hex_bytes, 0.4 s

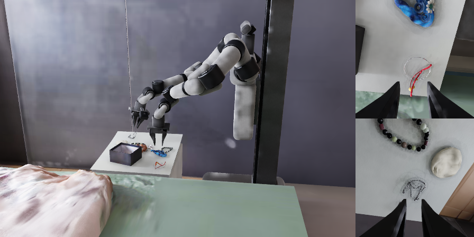R -225 749 1941, -25 97 -7, -91 -26 -33, 18. L -89 731 1668, -1 100 1, 100 1 -5, 32. Camera 833, 0 34 94, 100 0 0

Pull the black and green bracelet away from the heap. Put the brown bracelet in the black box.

A1B76880886775E257CDA81A5C981E7CE86A8F2A21
